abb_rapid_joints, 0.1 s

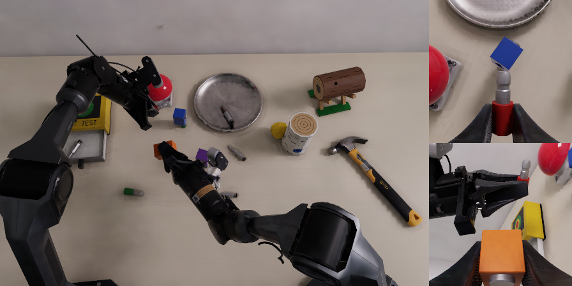R joints 55 120 -54 31 -58 61, 325 108 155, 80 59 -9, 8 -25 -96, 28. L joints -9 122 -98 -26 62 70, 453 157 127, 16 -39 -91, -92 -38 0, 16. Camera 1 1 876, 43 0 -90, -2 -100 0
T_ROB_R: MoveAbsJ [54.7,119.9,-54.3,30.6,-58.4,61.0], vmax, fine, tool0;
T_ROB_R: g_MoveTo 27.8;
T_ROB_L: MoveAbsJ [-8.6,122.3,-98.5,-25.6,62.4,69.8], vmax, fine, tool0;
T_ROB_L: g_MoveTo 16.1;

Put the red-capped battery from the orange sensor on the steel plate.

T_ROB_R: MoveAbsJ [54.7,119.9,-54.3,30.5,-58.4,61.0], vmax, fine, tool0;
T_ROB_R: g_MoveTo 16.8;
T_ROB_L: MoveAbsJ [-12.2,128.4,-107.4,-24.3,60.5,60.3], vmax, fine, tool0;
T_ROB_L: g_MoveTo 1.4;
